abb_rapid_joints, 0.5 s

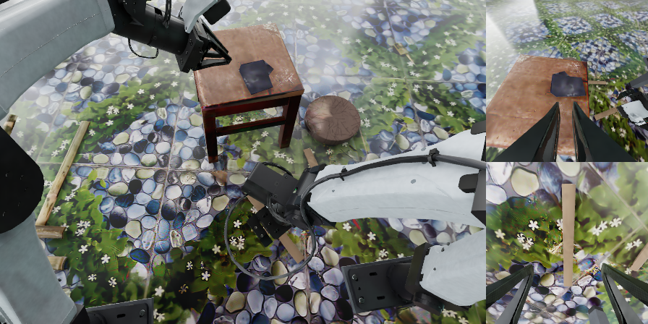R joints 52 104 38 -17 1 22, 167 -85 88, 8 7 -99, 49 -87 -2, 98. L joints -20 125 110 -42 45 43, 454 -3 324, 11 -80 -59, -98 -19 8, 20. Camera 67 18 677, 40 -7 -92, -14 -99 2
T_ROB_R: MoveAbsJ [51.8,104.4,37.9,-17.3,1.4,22.4], vmax, fine, tool0;
T_ROB_R: g_MoveTo 98.2;
T_ROB_L: MoveAbsJ [-19.9,124.8,109.8,-42.3,45.5,42.6], vmax, fine, tool0;
T_ROB_L: g_MoveTo 20.2;

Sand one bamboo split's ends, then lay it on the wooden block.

T_ROB_R: MoveAbsJ [52.2,104.9,38.1,-17.8,2.4,23.3], vmax, fine, tool0;
T_ROB_L: MoveAbsJ [-21.3,133.6,118.0,-40.5,52.3,48.1], vmax, fine, tool0;
T_ROB_L: g_MoveTo 20.0;
